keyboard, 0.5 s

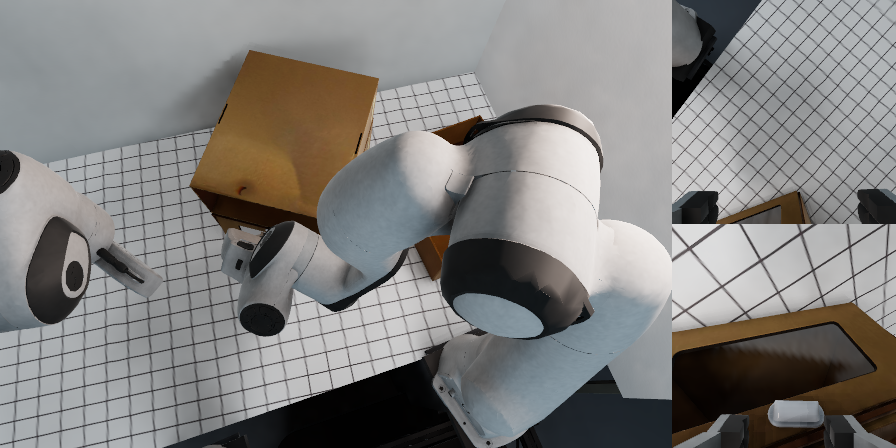R -129 853 290, -6 72 69, -92 -31 24, 41. L -340 645 189, 0 100 0, -82 0 57, 78. Camera 998, 0 93 36, 100 0 0

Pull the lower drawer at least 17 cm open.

R> f7 w6 z3
